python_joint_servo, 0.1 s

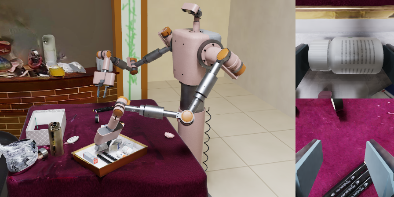R joints 144 -61 -118 -85 62 96 -25, 544 -271 137, 29 39 -88, 82 -58 1, 40. L joints -130 -78 129 -68 -52 70 39, 651 222 27, 21 -48 -85, -92 -40 0, 68. Camera 945 1739 857, -32 -88 -34, -94 34 0
right.servo_j([2.520, -1.063, -2.058, -1.477, 1.078, 1.681, -0.436])
right.gripper.move(0.040)
left.servo_j([-2.269, -1.358, 2.257, -1.188, -0.911, 1.221, 0.687])
left.gripper.move(0.068)

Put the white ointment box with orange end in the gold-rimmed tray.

left.servo_j([-2.273, -1.355, 2.258, -1.201, -0.911, 1.229, 0.676])
